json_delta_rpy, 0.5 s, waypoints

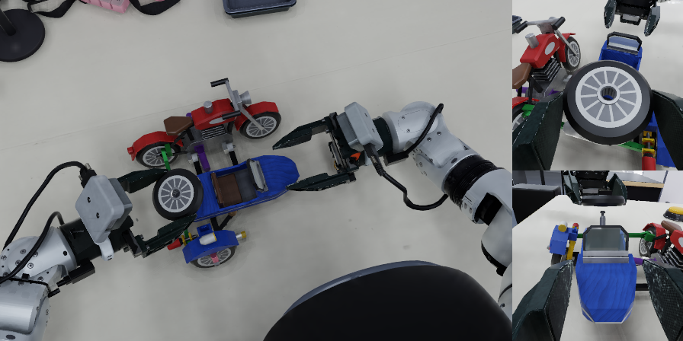R 279 -47 94, -1 100 -7, 100 2 7, 51. L 274 99 107, 27 -92 -27, -96 -29 2, 64. Camera 76 54 684, 33 -10 -94, -28 -96 0

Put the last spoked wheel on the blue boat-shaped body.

{"right": {"position": {"x": -0.3, "y": 0.1, "z": -0.2}, "rotation": {"roll": 0.0, "pitch": 0.1, "yaw": 0.0}, "grip": 0.63}, "left": {"position": {"x": 0.1, "y": -2.8, "z": 1.6}, "rotation": {"roll": -0.5, "pitch": -1.0, "yaw": -1.5}, "grip": 0.63}}
